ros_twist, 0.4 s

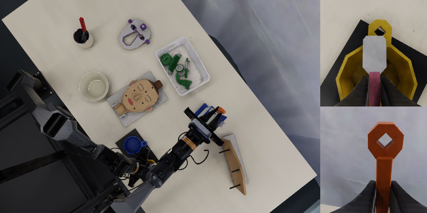R 516 -229 297, 98 16 -13, 16 -99 1, 12. L 182 -268 45, 21 -39 -90, -88 -48 0, 9. Camera 348 -131 1175, 3 3 -100, 80 -60 0

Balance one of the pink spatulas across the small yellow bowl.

right_twist: {linear: {x: 0.000, y: 0.000, z: 0.000}, angular: {x: 0.00, y: 0.00, z: 0.00}}
right_gripper: {position: 0.000}
left_twist: {linear: {x: 0.001, y: 0.001, z: 0.000}, angular: {x: 0.00, y: 0.00, z: -0.01}}
left_gripper: {position: 0.000}
